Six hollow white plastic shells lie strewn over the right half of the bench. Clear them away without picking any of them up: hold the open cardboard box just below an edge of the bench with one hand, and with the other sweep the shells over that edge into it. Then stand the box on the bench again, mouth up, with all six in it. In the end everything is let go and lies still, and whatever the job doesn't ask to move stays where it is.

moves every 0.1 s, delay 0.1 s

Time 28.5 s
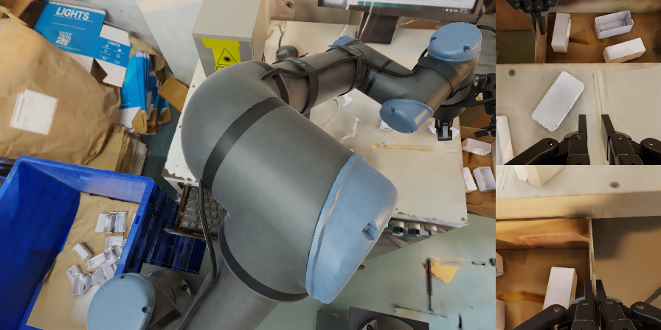C566 R649702357429569510516503599004 L606676346533594495479502402017

L429497545508509528505
L434502542507508525508
L439508539506507522500
L458516526503504514500
L475518516502502507500
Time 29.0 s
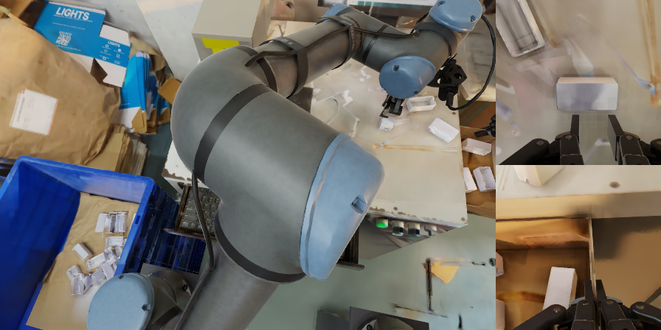C566 R649702357429569510516503599004 L576677365493600504466502406028

L491513504
L496507502
hold
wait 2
R502500509 L502509499
R504500518499499500497 L505517498
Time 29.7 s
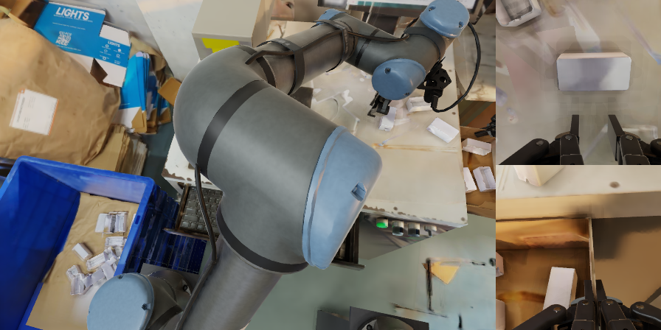C566 R649702357429569510516503599004 L572681367490599505465502406028

R505501525 L512519495498499497500
R505503524 L517516493496499495500
R503503514 L533509488493500486500
R501502506 L545504484491500480500
R499503499 L556499480491500477500
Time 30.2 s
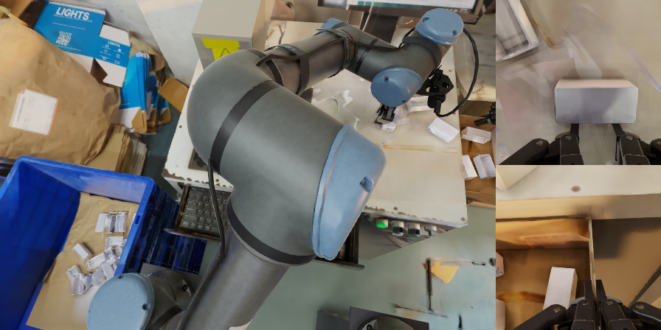C566 R651702366429570509516504599004 L580688364501600500466500406028

L557499478491500479500
L558499479494500483500
L558499478495499487500
L558498479495498485500
L557498480493498482500
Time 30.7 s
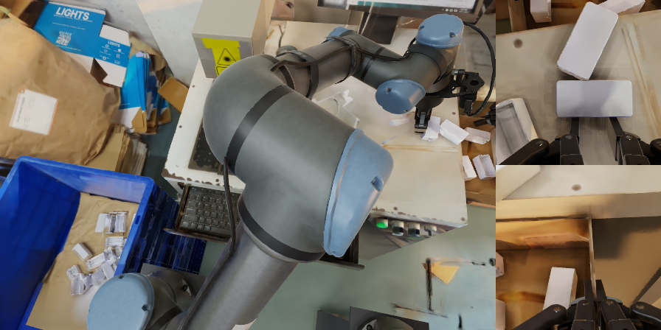C566 R651702366429569508516504599004 L606687355529595489466499406028

L555498481492499478500
L555499481492499478500
L554498481492499477500
L553499482492499476500
L541499485494500481500
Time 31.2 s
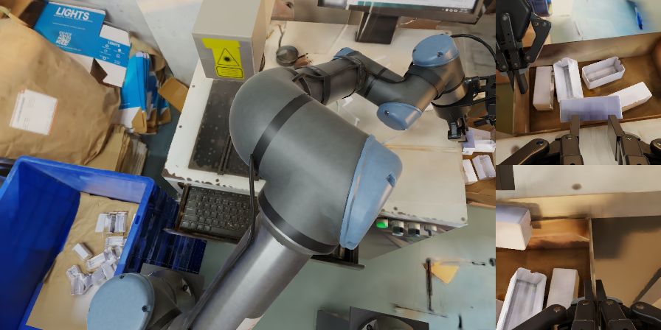C566 R651702365429569508516504599004 L632686346560577479468499405028

L530500489495500486500
L508494497499501497500
L493489504501501504500
L469477517507503515500
L455468527510504520500
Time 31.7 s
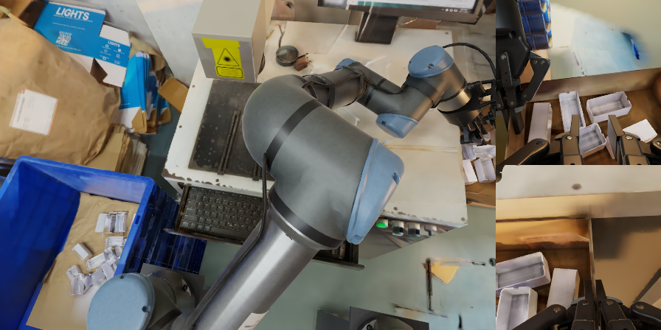C566 R651702365429569508516504599004 L638684344567570476467499406028

R502500509501500500497 L444472542517507523500
R504500518503501500497 L443481552521509523500
R505499525505501499497 L443492560525510523507
R504499525505501499497 L443494562525511522507
R503499516503500499497 L447500558523510519509
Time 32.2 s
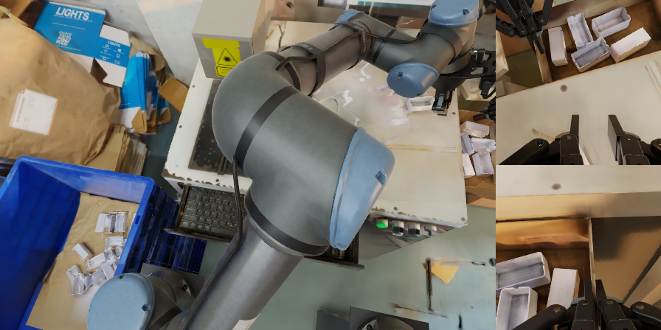C566 R652702372429569512517500599004 L613677365535594495454512412031

R501500507 L451504555520509517500
L466510537513505511500
L479514523507503506500
L492512507
L497506503
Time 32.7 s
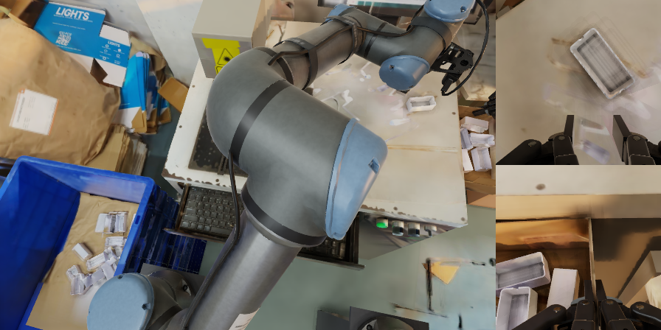C566 R653702375429569513517498599004 L597680384516598515442522421037

hold
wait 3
L502507498
L504514496
L509516493498499497500
L513514490497499495500
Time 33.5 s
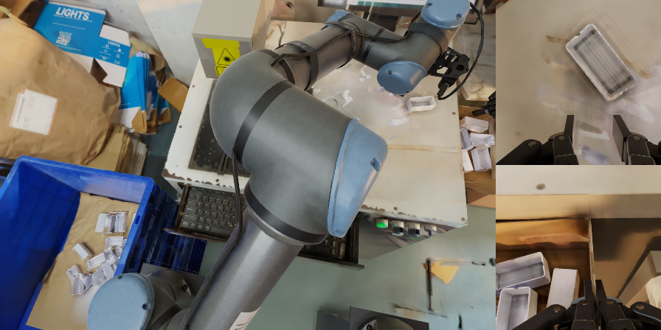C566 R653702374429570513517498599004 L597684383516598515442522421037

L524507482491500490500
L532503475486501486500
L542498469482499484500
L544498468482497485500
L546498468483495486500
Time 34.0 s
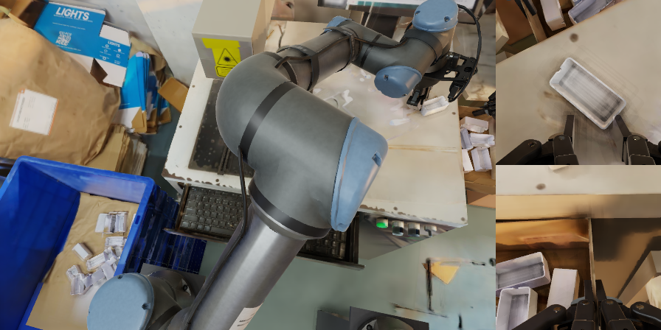C566 R653702374429570513517498599004 L610686373534594497447517417037

L545499468483495486500
L545498472484494485500
L546498474485494485500
L546498476485494483500
L546498477485495483500
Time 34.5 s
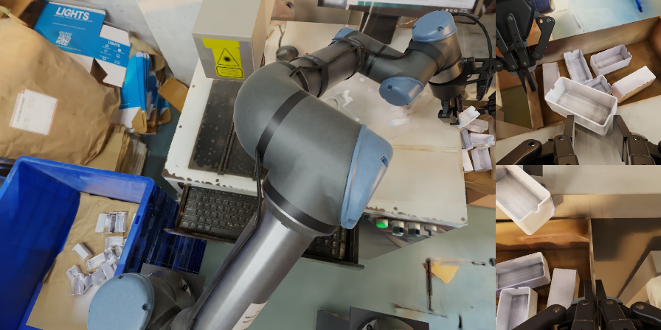C566 R653702374429570513517498599004 L631686360556580479457506410037

L535499483488497486500
L526499488492498490500
L506494492497499497500
L494489491500500502500
L473478484504500509500
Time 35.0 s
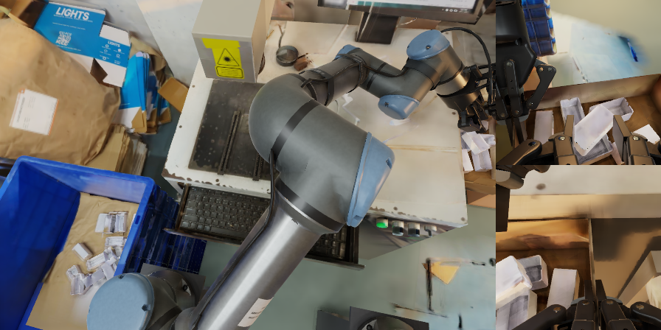C566 R653702374429570513517498599004 L642685353569567471462499408037

L463468477506499512500
L448468468505494512509
L442474465503490509509
L436483462501486506516
L436486463501484504508
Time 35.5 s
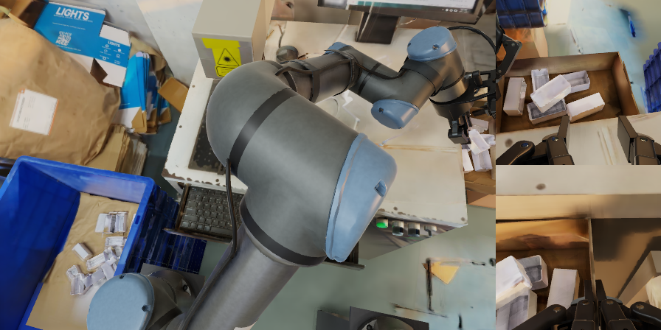C566 R653702374429570513517498599004 L622676341559578480469498405046

L435489462501483503516
L436489462501483503509
L436489462501484503516
L436489463501483503508
L435490463501483503516
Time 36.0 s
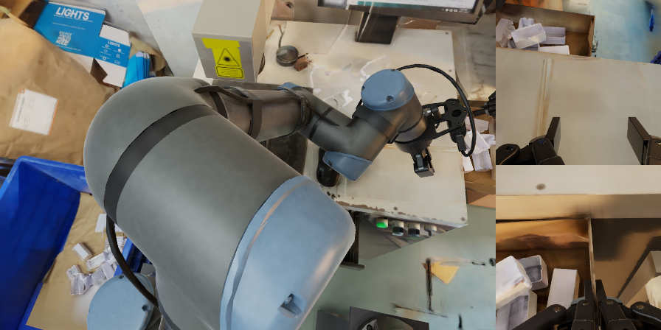C566 R653702374429570513517498599004 L592672323557582496495498400066

L435491462500483503509
L439491465500485502515
L443491467501486502507
L459493477501489502508
L473494484501493501500
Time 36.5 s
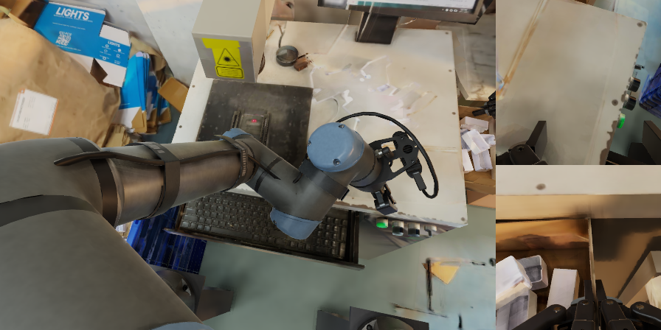C566 R653702374429570513517498599004 L564669306553584510520499402085

L489497493500497500500
L495497497
L500498501
hold
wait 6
R503494499
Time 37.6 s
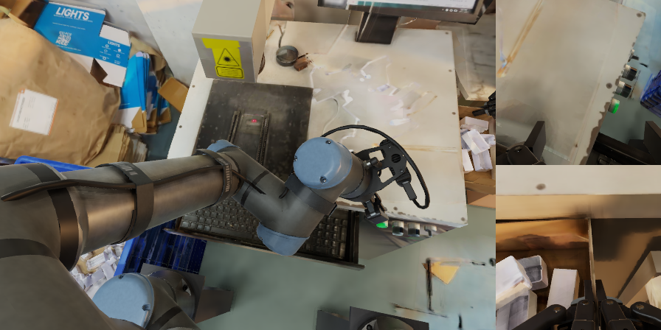C566 R653702374429570513517498599004 L559667304552585512524499403087

R505488499
R507470495499500499497
R507456493498500497497
R506444489496500496497
R505442488496500495497
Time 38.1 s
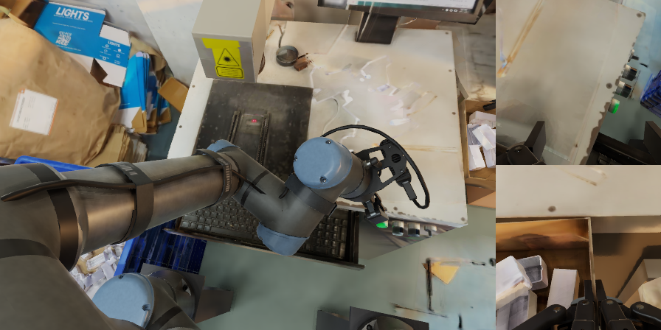C566 R655691373431571512516500599004 L559667304552585512524499403087

R499450490496500496497
R495459493497500496497
R480479498
R469488501
R452498505
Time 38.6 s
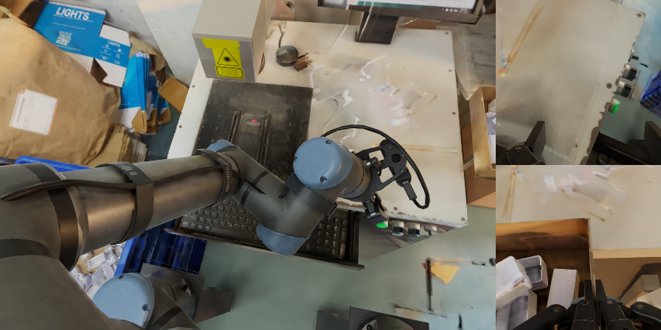C566 R651672369435575508516504599004 L559667304552585512524499403087

R443500506
R437503507
R437502507
R442503507
R447505506
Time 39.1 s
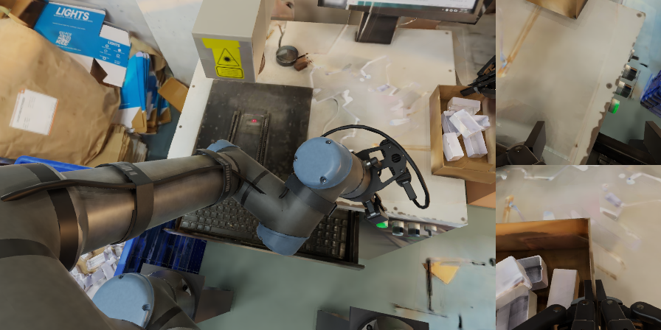C566 R625672372435575508516504599004 L559667304552585512524499403087

R462512505
R472519504
R487520502
R492520500
R498512500
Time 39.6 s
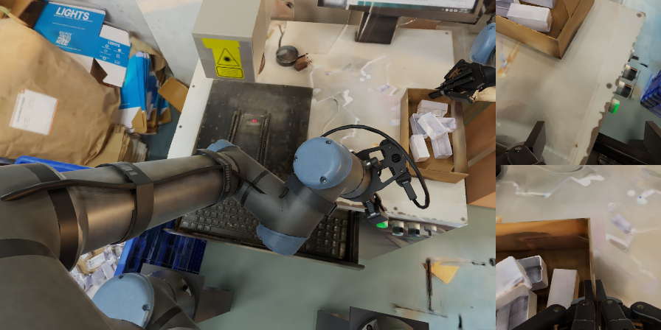C566 R611678374435575508516503599004 L559667304552585512524499403087

R499507500
R500503500
R500503500
R500503500
hold
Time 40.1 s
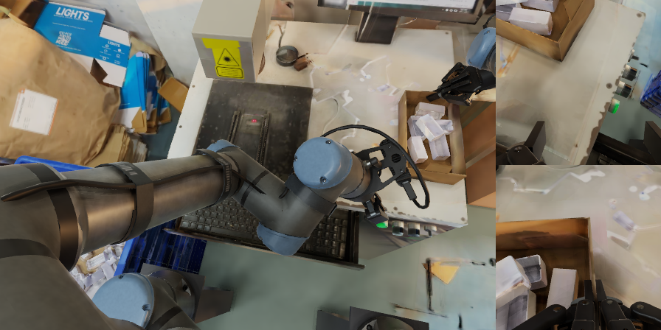C566 R610680374435575508516504599004 L559667304552585512524499403087

hold
hold
R500500500500500500523
R500500500500500500523
R502491499500500500524
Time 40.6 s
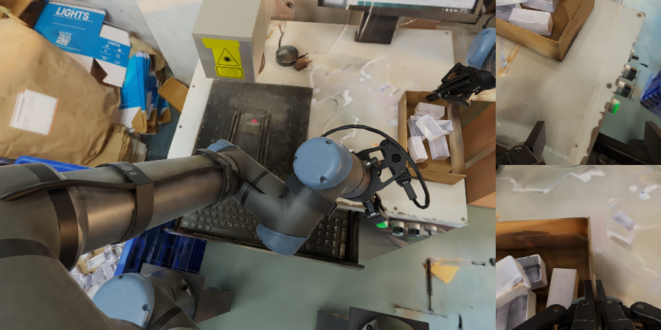C566 R610680374435575508516504599009 L559667304552585512524499403087

R503482499500500500512
R509463499500500500509
R514451499500500500509
R530453497500500500540
R542462494501500500536
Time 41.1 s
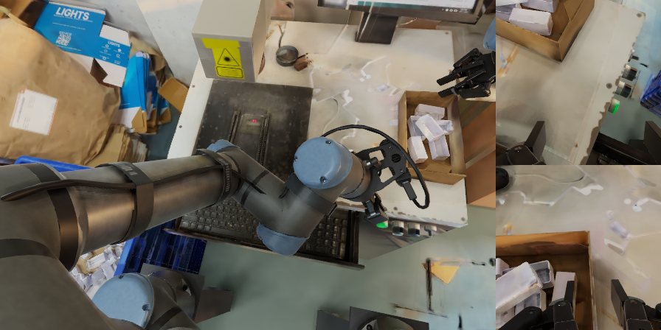C566 R614668374434575507516505599036 L559667304552585512524499403087

R541476495501500499540
R531485495500500500540
R515495498500500500531
R507497499500500500519
R500500500500500500506
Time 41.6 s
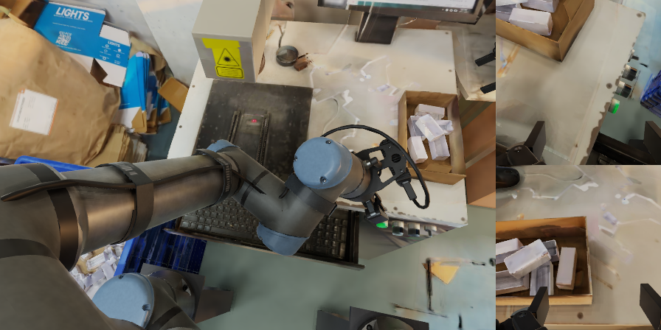C566 R628659372435575508517504599085 L559667304552585512524499403087

hold
hold
hold
hold
hold
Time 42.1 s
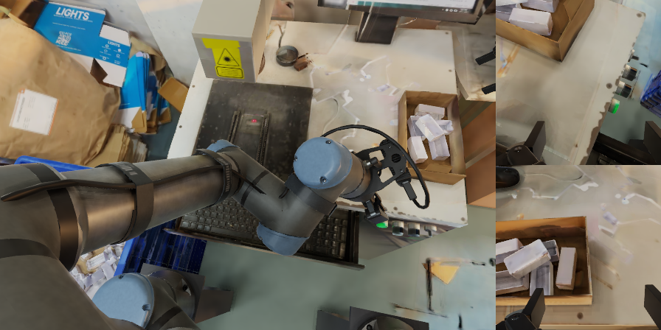C566 R628659372435575508517504599088 L559667304552585512524499403087

hold
hold
hold
hold
hold
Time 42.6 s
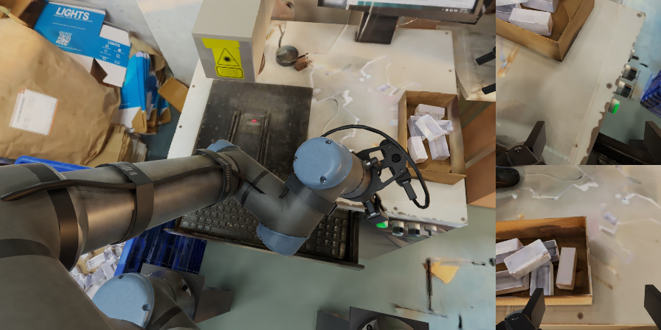C566 R628659372435575508517504599088 L559667304552585512524499403087

hold
hold
hold
hold
hold
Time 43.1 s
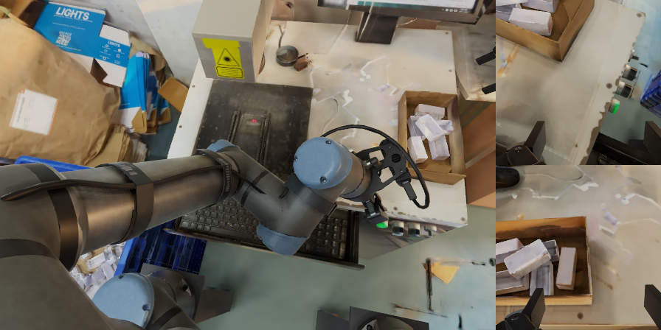C566 R628659372435575508517504599088 L559667304552585512524499403087

done
